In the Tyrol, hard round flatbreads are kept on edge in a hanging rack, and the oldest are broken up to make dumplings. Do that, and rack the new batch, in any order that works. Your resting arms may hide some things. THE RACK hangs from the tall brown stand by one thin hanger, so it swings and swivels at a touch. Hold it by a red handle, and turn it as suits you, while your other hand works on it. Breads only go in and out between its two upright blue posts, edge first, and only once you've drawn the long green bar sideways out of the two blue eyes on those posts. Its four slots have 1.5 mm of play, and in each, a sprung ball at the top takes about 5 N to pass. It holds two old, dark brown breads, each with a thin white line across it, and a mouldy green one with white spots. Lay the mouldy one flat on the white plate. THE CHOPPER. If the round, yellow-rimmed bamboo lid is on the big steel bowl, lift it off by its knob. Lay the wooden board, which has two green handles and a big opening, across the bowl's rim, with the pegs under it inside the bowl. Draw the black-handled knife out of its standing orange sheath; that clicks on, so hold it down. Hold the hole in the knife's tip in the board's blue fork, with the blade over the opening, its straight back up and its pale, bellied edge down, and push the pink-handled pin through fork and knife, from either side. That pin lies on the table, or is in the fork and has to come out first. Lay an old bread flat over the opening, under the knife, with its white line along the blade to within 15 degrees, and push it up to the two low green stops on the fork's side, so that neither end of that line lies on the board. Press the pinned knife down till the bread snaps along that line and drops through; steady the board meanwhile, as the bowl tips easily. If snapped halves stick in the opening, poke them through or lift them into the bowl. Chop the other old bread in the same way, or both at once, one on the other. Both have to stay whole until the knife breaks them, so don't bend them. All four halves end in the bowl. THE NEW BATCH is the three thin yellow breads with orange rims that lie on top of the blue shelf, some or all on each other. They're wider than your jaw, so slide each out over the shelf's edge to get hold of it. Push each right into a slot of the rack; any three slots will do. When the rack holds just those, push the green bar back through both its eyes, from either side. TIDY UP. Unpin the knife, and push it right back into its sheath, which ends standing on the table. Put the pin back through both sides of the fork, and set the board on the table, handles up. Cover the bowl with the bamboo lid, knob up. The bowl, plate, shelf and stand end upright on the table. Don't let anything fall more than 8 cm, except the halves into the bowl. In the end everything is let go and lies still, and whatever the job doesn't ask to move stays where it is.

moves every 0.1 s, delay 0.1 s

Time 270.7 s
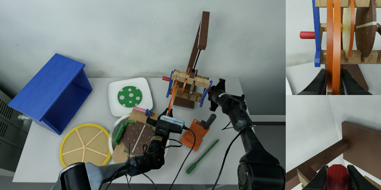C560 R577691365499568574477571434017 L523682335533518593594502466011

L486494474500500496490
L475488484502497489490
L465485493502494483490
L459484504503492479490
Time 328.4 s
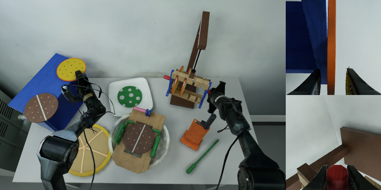C560 R577691362506568573470571437017 L423679387454501589500400501023

hold
L500500500501500500476
L500500500501500500476
L500500500501500500491
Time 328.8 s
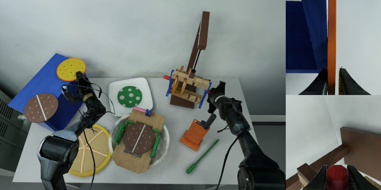C560 R577691362506568573470571437017 L423679387454501589500400501006

L500498500501499500495
L500499500501499500495
L500498499501499500495
L503488495500501501495
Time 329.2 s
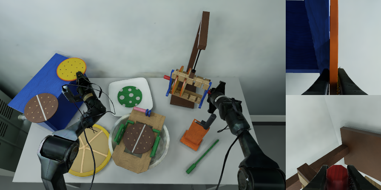C560 R577691362506568573470571437017 L423679387454501589500400501006

L507478491
L516475486498508505495
L525475482497514509495
L533483481496519511495
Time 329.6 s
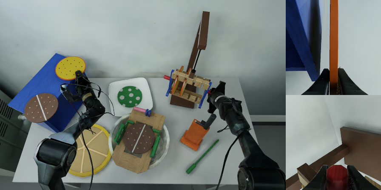C560 R577691362506568573470571437017 L425674384459500591504400502006

L537487482496521513495
L539490483496522513495
L538492482496522513495
L538493482496522513495
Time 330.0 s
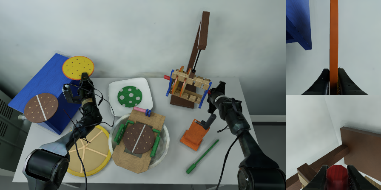C560 R577691362506568573470571437017 L436671378481500598519402504006

L538494481496521513495
L538495480497521513495
L538496479497521513495
L538496478497521513495
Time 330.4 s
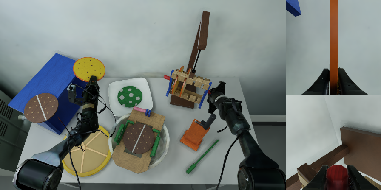C560 R577691362506568573470571437017 L447671372503504600534406502006

L538497478496521513495
L538497477496520513495
L538498477496520513495
L539499475496519514495
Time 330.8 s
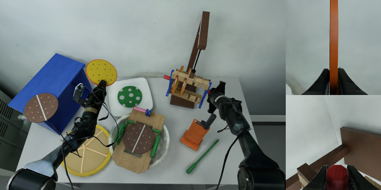C560 R577691362506568573470571437017 L458671365525510596548412497006

L540499474496519514495
L541499473495518515495
L541499473495518516495
L527496481497512510495
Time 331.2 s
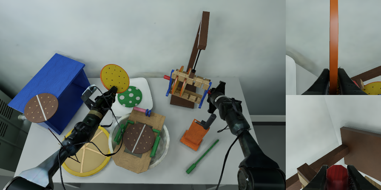C560 R577691362506568573470571437017 L471673357542522588561422490006

L527494481498510510495
L531493479497510512495
L527492482498509510495
L528492480498509511495
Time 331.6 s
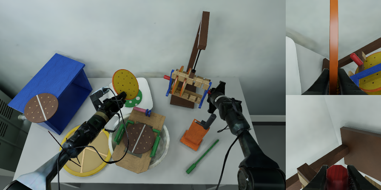C560 R577691362506568573470571437017 L480673351549532581570431485006

L531493478497509512495
L527493480497508511495
L528493478499506512495
L517493486498505507495
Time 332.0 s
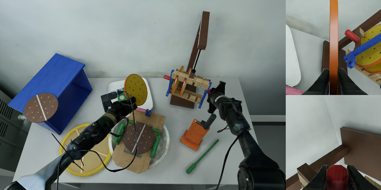C560 R577691362506568573470571437017 L490674344551542575578441480006

L521493483497507509495
L518493486497507508495
L527496480497509511495
L534500475497510513495
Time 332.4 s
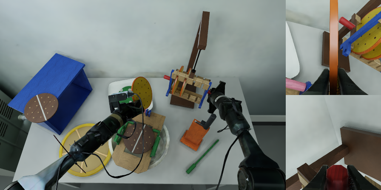C560 R577691362506568573470571437017 L495672340551548571582448475006

L531503478497508512495
L531504479500506513495
L532505479502506514495
L533505480503505513495
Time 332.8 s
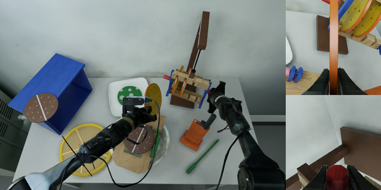C560 R577691362506568573470571437017 L507674331550556566587463466006

L534505481505504513495
L535507482507504513495
L533507484508503512495
L535507489510502512495
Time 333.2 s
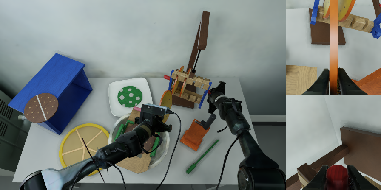C560 R577691362506568573470571437017 L518677326546558567588477459006

L535507493512500511495
L531506496511499510495
L525505503510498508495
L519503508509498506495
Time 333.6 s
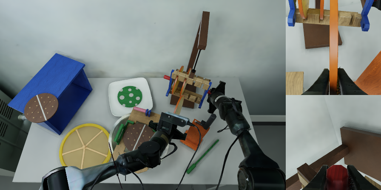C560 R577691362506568573470571437017 L529680324541555573589493455006

L515501510507497504495
L512500509506497503495
L507498505504498502495
L503497506503498501495
